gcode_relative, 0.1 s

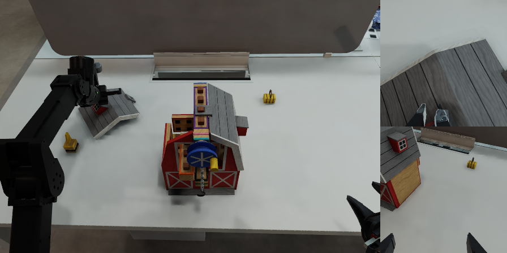R 240 -302 214, 84 44 -31, 46 -89 0, 60. L 651 336 68, 63 12 -77, 16 -99 -1, 11. Camera -1 -1 701, 64 4 -77, 2 -100 -3

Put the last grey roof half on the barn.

T2 G91 G1 X-8.9 Y-3.6 Z0.1 A-0.2 B1.7 C0.1 S10.1
